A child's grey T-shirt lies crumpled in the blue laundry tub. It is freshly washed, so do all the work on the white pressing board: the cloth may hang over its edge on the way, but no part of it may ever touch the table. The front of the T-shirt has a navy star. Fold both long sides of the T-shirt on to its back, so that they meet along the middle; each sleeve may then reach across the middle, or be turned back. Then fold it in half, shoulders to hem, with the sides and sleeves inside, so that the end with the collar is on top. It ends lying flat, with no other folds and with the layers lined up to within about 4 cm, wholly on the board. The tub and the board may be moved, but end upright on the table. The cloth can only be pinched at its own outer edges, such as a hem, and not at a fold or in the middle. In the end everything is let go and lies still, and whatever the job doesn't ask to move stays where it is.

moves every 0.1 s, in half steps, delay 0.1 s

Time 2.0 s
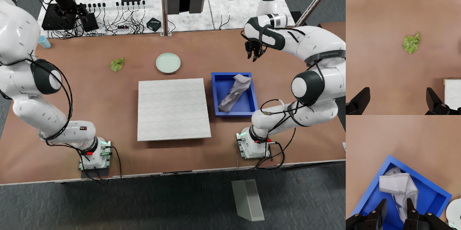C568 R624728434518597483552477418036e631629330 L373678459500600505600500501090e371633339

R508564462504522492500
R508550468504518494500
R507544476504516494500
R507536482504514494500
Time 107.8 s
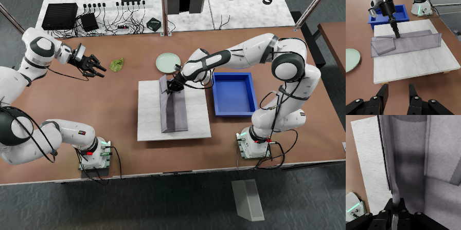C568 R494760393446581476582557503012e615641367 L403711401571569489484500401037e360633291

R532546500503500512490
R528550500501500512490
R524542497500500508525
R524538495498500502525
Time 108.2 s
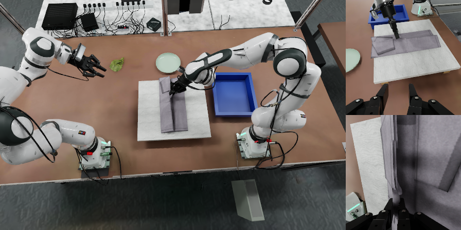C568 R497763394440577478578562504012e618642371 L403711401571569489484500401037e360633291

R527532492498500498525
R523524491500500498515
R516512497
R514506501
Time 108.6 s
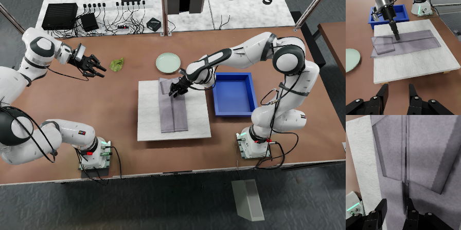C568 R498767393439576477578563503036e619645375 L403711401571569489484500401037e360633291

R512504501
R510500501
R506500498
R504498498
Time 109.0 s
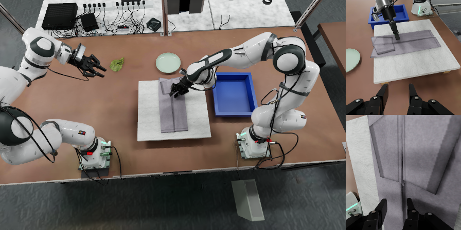C568 R499768393439576477578563504036e619645375 L403711401571569489484500401037e360633291

hold
hold
R508474500506486494500
R516448503515474489500
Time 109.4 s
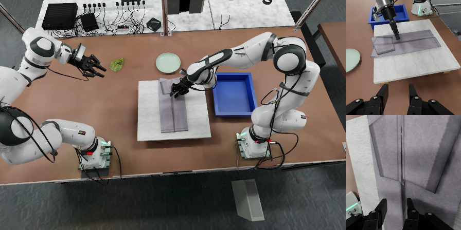C568 R500768393439576477578563504036e620644375 L403711401571569489484500401037e360633291

R511434521521462485500
R508426543527456480500
R496442560527456478500
R484458567527458478500
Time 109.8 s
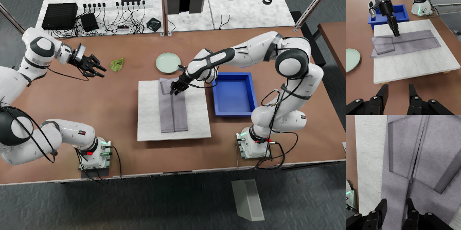C568 R500761395447581474577559525036e619641369 L403711401571569489484500401037e360633291

R470474574525458477500
R459486580523458479500
R451496587519458479500
R444506593517458481500
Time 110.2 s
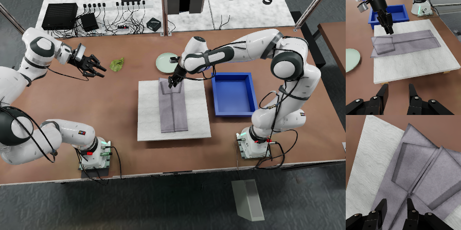C568 R498754407464590478572543555036e614643370 L403711401571569489484500401037e360633291

R454516573509472486500
R456522572509474486495
R462524570511474485495
R466518568513474485495
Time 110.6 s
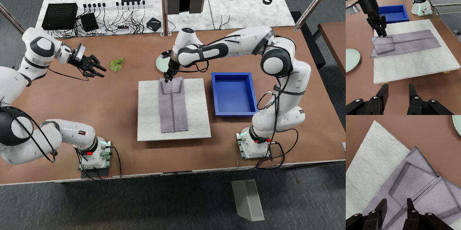C568 R492753415471593478565536567034e609648376 L403711401571569489484500401037e360633291

R471516554509480488500
R475516549509484488500
R481518547509484488500
R485520545509484486500
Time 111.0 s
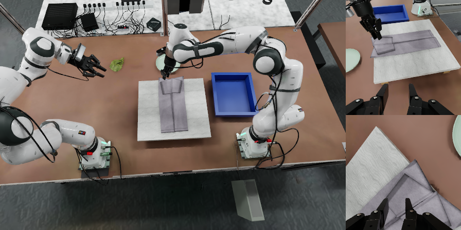C568 R488753422476595480558530575031e604654381 L403711401571569489484500401037e360633291

R485520543509486488500
R488522539509488488500
R488522539509490488500
R490522537509490488500
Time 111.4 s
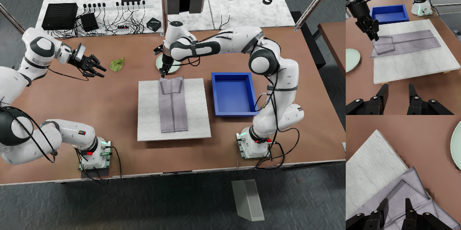C568 R486753425479596482554527580031e601658382 L403711401571569489484500401037e360633291

R490522537509490488500
R494522534507492490500
R496522528505496490500
R501524524505498490500
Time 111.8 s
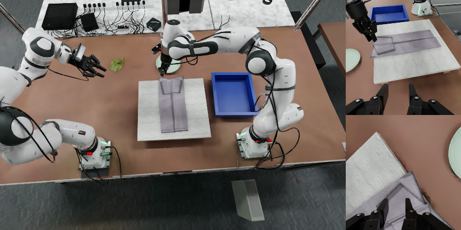C568 R485752427481597482551525582031e599660383 L403711401571569489484500401037e360633291

R503524520505498490500
R503524518505498490500
R503522518505498490500
R499518516504500492500
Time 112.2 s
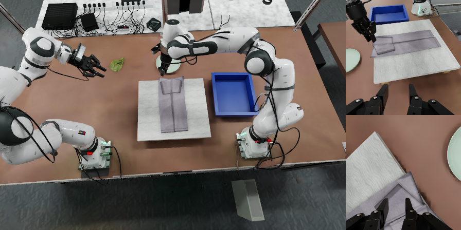C568 R485754429483597483551523583031e598661384 L403711401571569489484500401037e360633291

R497512510
R498506506
hold
R502496500
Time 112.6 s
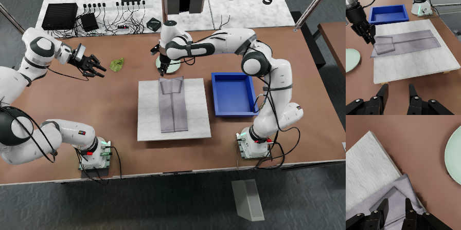C568 R485756430485598484551521584031e596663384 L403711401571569489484500401037e360633291

R504496500
R504496498
R504498498
R504498498
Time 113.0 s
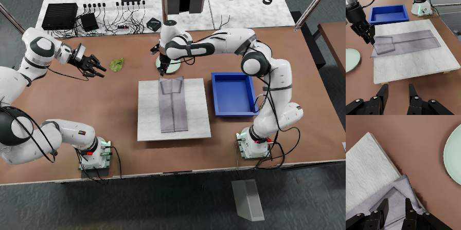C568 R484755430485598484552521583031e596663384 L403711401571569489484500401037e360633291

R504498498
R504498496
R504498496
R504498496
R504498496
R504498496
R504498496
R504498496
R504498496
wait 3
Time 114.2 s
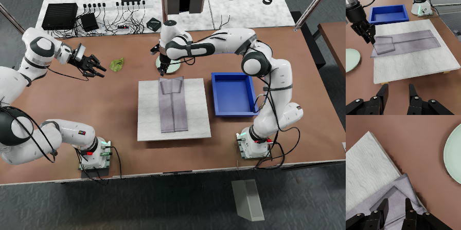C568 R485755430486598484552521583031e596663384 L403711401571569489484500401037e360633291

hold
hold
hold
hold
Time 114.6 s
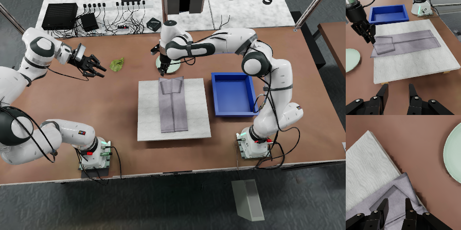C568 R485755430486598484552521583031e596662384 L403711401571569489484500401037e360633291

hold
R496500500
R496500500
R492512506506486498500
R487524511512474495500
R483536513517462491500
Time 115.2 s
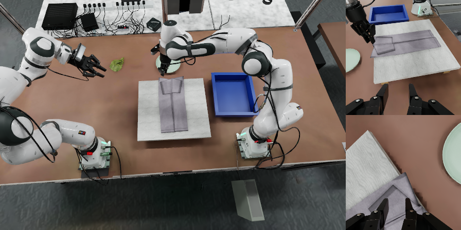C568 R486755430487598486550519584031e596663384 L403711401571569489484500401037e360633291

R475544513517456489500
R471550514517452489500
R469550520517452487500
R471554524515460489500
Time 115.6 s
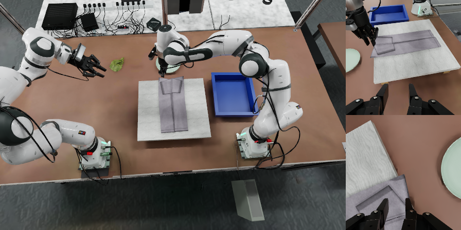C568 R485759431493600494532508594031e593665383 L403711401571569489484500401037e360633291

R471556524511466491500
R477562521506478492500
R481566519502486494500
R483564517500492496500
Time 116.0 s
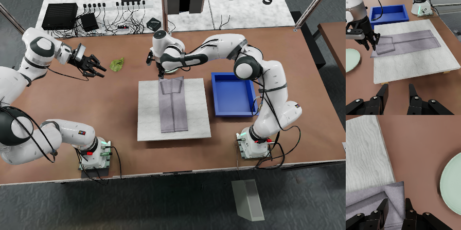C568 R483767432498600499518501598031e588670384 L403711401571569489484500401037e360633291

R483558515500494498500
R481548515502494500500
R481538515502494500500
R481528513502494500500
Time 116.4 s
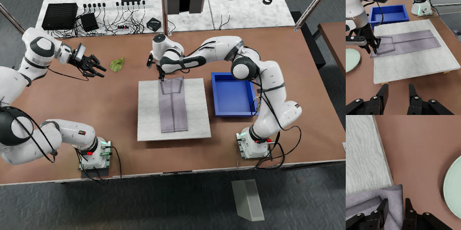C568 R483773433499600499518502598031e587673385 L403711401571569489484500401037e360633291

R481524511
R481524511502494500469
R481524511502494500469
R481524511502494500469
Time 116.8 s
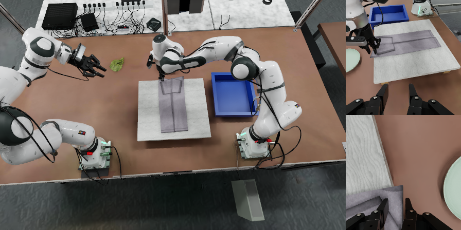C568 R483773433499600499517501598023e587673385 L403711401571569489484500401037e360633291

R485524509500496500485
R490524505500498500489
R492522506498500500489
R494522506498500500489
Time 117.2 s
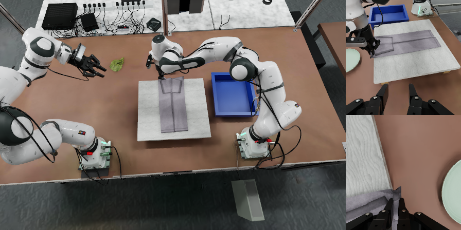C568 R482773434498600500515500599012e586673384 L403711401571569489484500401037e360633291

R494522506
R494522504
R494522504
R494522504
R494482498
R495442490
R497402484
R501366476
R505384478
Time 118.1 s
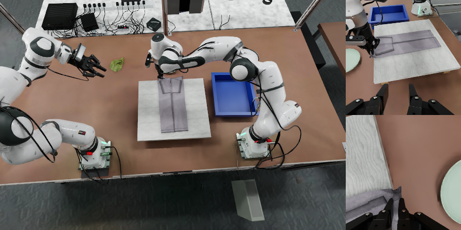C568 R480768433498600500515500599012e586673384 L403711401571569489484500401037e360633291

R509416481
R511454485
R509480486
R509488486494500498490
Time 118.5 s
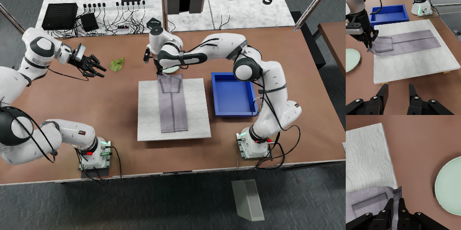C568 R480757432498600502515498599012e587668381 L403711401571569489484500401037e360633291

R509488486494500498490
R507488490
R504486494
R504486498
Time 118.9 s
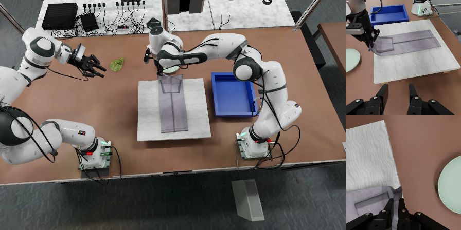C568 R481757431499600499515501599012e587668381 L403711401571569489484500401037e360633291

R502488502
R502492502
R502498502
hold
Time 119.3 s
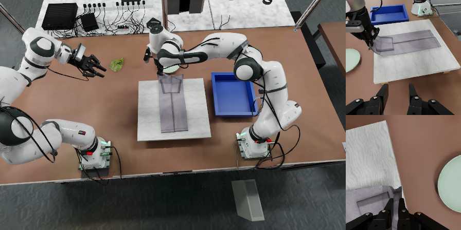C568 R481755430499600499515501599012e587667381 L403711401571569489484500401037e360633291

R500504502
R500504502
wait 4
R498462474504498508490
R497424448505494518490
R501388422509490525490
